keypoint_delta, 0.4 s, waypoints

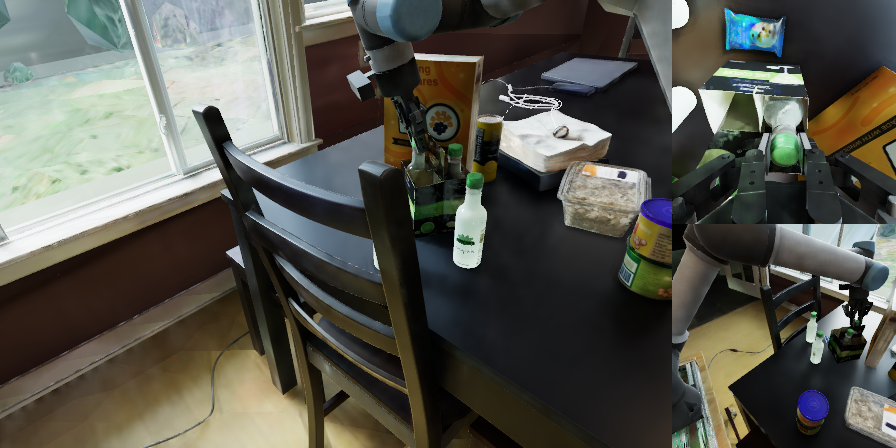R 131 319 781, 31 95 5, -17 1 99, 25. Camera 482, -4 53 84, 100 8 0

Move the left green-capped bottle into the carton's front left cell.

R499352485496500525504500476
